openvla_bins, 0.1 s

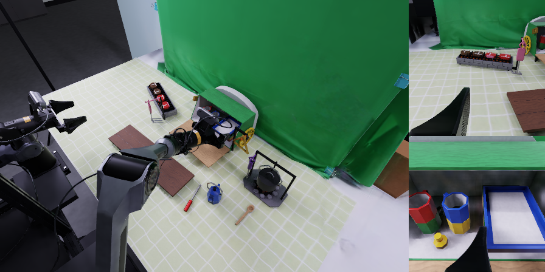R 58 -20 817, 66 -19 73, 69 54 -48, 69. L -464 -89 782, 71 -38 59, 68 57 -46, 100. Camera 698, 0 -66 -75

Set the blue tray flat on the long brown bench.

121 132 124 128 128 128 157 128 128 128 128 128 128 255
